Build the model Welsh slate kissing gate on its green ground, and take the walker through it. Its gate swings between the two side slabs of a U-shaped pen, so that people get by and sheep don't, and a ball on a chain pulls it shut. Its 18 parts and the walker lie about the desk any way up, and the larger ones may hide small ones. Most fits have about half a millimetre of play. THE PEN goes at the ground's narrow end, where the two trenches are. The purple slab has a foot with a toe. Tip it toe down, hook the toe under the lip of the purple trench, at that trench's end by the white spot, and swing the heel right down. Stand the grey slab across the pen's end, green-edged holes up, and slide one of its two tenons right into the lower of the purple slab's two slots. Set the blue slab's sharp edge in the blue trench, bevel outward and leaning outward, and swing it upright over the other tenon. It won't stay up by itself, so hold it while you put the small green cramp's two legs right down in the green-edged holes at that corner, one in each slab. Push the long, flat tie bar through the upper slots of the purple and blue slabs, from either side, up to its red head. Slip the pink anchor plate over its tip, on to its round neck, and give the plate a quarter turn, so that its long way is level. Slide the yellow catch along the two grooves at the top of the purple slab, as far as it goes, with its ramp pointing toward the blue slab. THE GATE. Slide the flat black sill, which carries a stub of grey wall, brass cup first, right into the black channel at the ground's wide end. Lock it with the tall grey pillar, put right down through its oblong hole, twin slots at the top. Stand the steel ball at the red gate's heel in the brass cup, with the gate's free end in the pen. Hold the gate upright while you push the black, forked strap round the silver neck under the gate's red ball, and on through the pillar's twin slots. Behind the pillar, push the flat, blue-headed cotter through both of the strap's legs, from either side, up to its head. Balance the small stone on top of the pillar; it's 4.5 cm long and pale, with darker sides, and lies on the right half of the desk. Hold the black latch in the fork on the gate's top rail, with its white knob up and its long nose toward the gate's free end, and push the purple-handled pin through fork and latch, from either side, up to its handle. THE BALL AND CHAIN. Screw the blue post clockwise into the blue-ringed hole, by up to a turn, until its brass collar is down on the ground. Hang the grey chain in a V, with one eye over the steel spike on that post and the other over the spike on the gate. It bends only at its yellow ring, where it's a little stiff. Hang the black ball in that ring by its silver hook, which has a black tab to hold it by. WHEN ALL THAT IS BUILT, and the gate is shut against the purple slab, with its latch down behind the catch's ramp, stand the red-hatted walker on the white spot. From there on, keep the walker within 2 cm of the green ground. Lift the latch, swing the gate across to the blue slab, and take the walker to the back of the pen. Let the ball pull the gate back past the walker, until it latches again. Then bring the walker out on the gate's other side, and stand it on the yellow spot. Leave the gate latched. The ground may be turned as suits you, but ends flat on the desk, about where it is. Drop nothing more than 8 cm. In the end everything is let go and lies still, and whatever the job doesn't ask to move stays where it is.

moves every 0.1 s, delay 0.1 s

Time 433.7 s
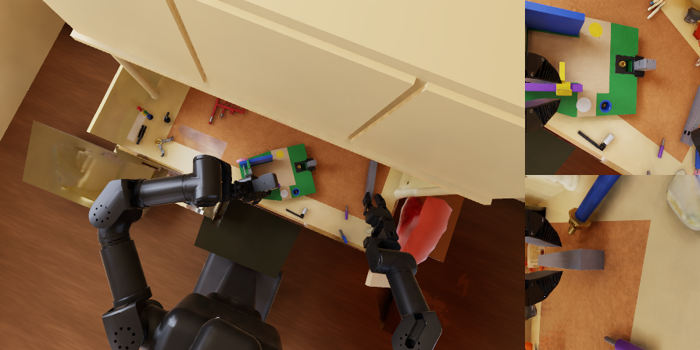C583 R617772261515571569402501520029e593669158 L507744267548587511523499403018e403682246

R501506507500499501500
R500506507
R502505505
R501505505
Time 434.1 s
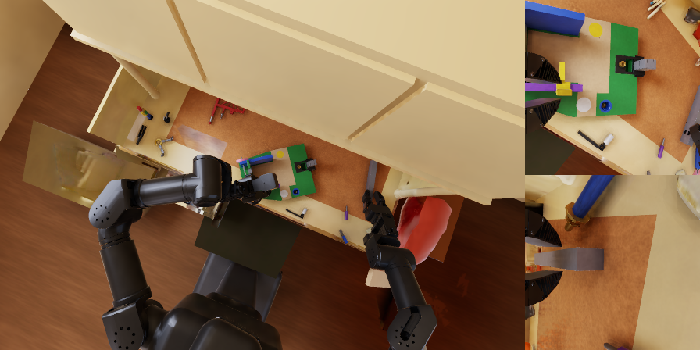C583 R617774264514571569402501519029e592671161 L507744267548587511523499403018e403682246

R501505505
R501504504
R500502502
R500502502
